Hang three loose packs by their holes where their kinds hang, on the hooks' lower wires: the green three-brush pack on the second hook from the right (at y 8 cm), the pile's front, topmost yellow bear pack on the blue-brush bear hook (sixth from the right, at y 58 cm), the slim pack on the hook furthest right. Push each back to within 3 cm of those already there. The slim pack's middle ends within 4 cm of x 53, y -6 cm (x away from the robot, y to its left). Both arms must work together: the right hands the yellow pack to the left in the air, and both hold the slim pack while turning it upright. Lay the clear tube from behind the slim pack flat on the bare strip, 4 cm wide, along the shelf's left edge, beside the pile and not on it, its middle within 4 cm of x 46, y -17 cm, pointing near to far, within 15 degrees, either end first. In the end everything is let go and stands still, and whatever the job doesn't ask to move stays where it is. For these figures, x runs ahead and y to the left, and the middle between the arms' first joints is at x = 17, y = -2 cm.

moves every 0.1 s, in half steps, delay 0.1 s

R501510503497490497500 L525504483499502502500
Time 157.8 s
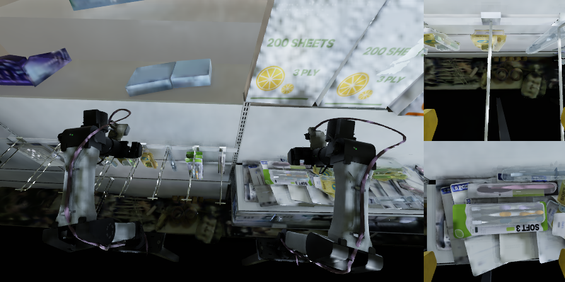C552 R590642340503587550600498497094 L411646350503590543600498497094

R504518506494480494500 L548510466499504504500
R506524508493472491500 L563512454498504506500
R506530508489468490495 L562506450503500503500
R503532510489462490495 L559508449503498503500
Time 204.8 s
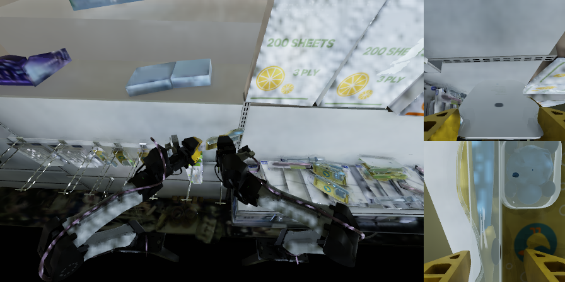C552 R508633357489505599500600495041 L489637353574506567506400502059

R500490500 L500502500495500496490
R500490500 L500502500495500496490
R500490500 L500502500495500496490
R504490470
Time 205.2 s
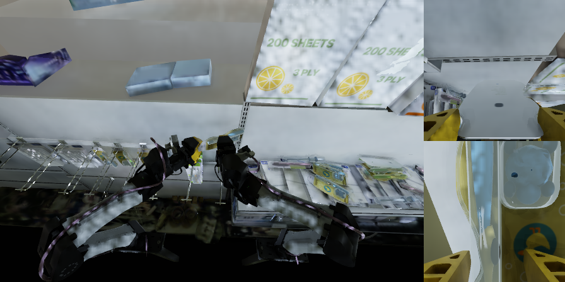C552 R508633357489505599500600495041 L489637353574506567505400503059

R508490441
R510492442
R523498453501500496500 L473488497497496516490
R528512468500500487500 L446476496493494531490
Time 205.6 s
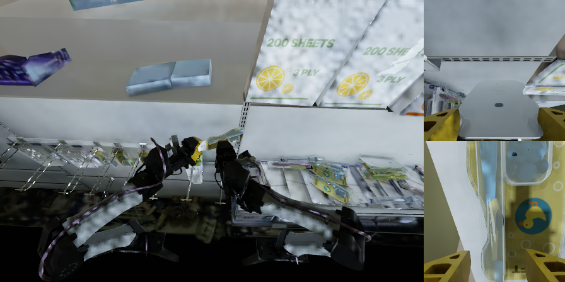C552 R507631350484503599498600497041 L489638353574506567504400505059

R523520476499500485500 L447472494496494530490
R522526493501496475500 L431462490498492535490
R518534509501488466500 L426480482493494542490
R516536514499486466500 L431494486492494542490
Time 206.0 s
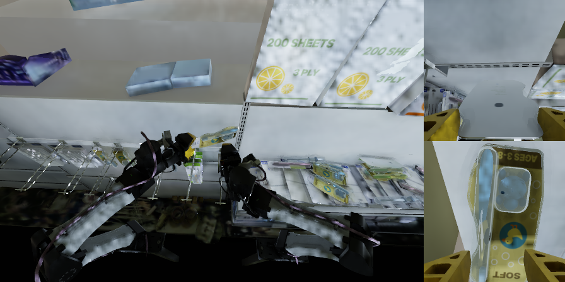C552 R511632347484503599501600498041 L483632353571514569513401506059

R514534515500484464500 L423496479491494543490
R509532512500480464500 L418498473492494546490
R506538508500478464500 L416498472493494544490
R506542508501478462500 L411494469495494545490
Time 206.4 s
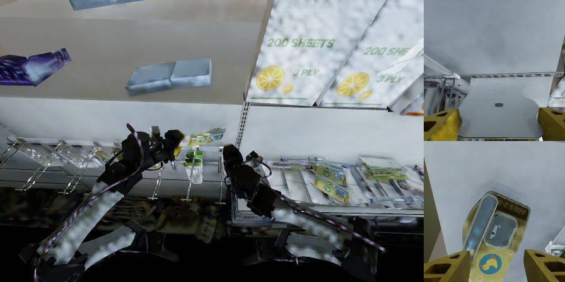C552 R514637349478506597519598498041 L470629353562530572532406511059

R502544505501476462500 L408498465493494544490
R502542505501476462500 L411498464493494544490
R503542503501476462500 L410500462493494544490
R503542503501476462500 L410500460493496544490
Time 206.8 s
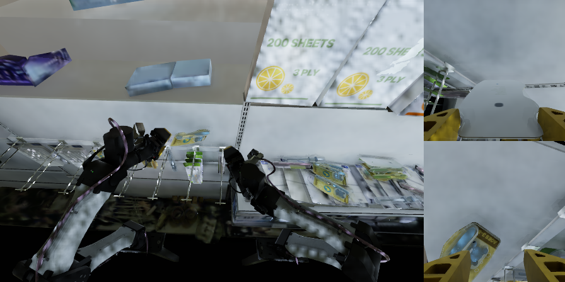C552 R516643351470511595535594501041 L456626351551541576548413515059

R502542501500478464500 L414502461493496542490
R504546501500478464500 L414502461493496544490
R504548499499476461500 L415504459492496546490
R506546500500478464500 L422504464492498542490
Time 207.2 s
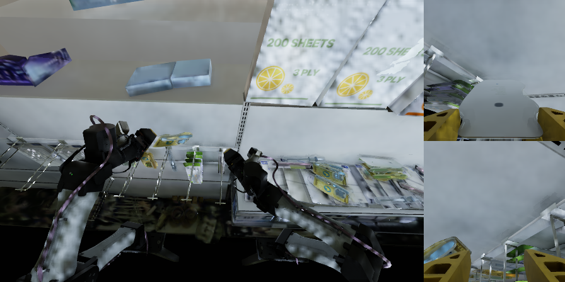C552 R517649352463517591550587504041 L441623348537549578561423519059

R509544499498478463500 L421504466491498543490
R509548499499476461500 L419506465490498545490
R511544498499478466500 L427504466492498542490
R513546498498478463500 L425504465490498541490
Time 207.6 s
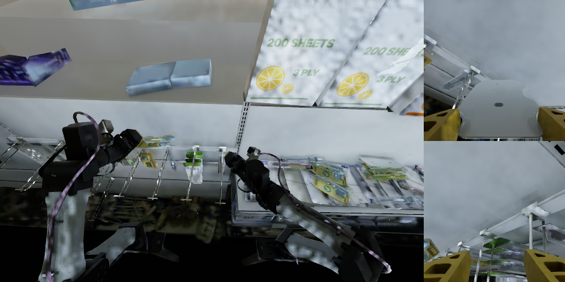C552 R519656353458524587563577509041 L427622345522556580573437525059

R513548498499478461500 L425502465489500543490
R515542499498480465500 L431500467490500539490
R519544500498480463500 L432500465488502540490
R521548501497480461500 L430500464486500540490
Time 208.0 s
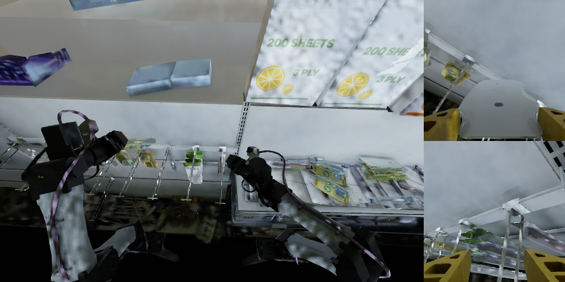C552 R522661353455532583574566514041 L413621342506561579582452531059

R521546501496480463500 L434498466487500538490
R525548502496480463500 L435498462487502538490
R528546504496480463500 L433498457484502539490
R528538504498480465500 L438496459485502537490
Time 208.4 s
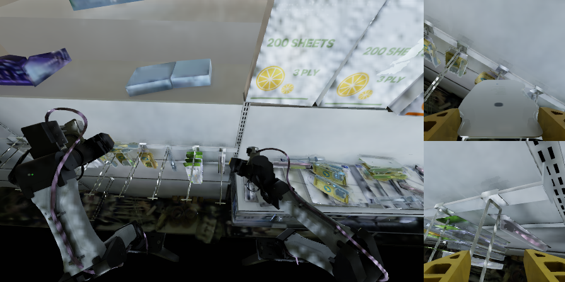C552 R525667354454541579582554519041 L402620340492564577587466537059

R530536504496480463500 L439496457483502536490
R535532504496478463500 L440498453481502536490
R534526506498480465500 L442496454482502534490
R538522505499478466500 L443498450479502535490
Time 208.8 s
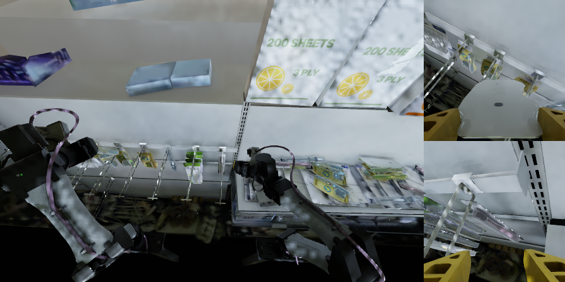C552 R532674354457552574589538525041 L387618333474566571589487544059

R541522504498476465500 L445498446477504534490
R541518504499478468500 L450498448476504532490
R544516503498476465500 L452498445475504529490
R547516500498476465500 L451502442473504529490
